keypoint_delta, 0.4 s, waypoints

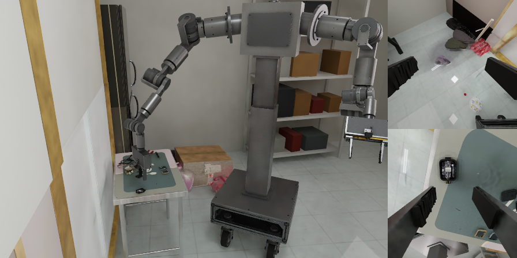R -297 837 1498, -1 100 0, -56 -1 83, 52. L 671 497 1037, -30 69 -65, -90 1 43, 96. Base. Camera 930, 0 34 94, 100 0 0

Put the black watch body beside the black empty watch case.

R493516488504500496500500504 L500502500500500500500500500 B500500500
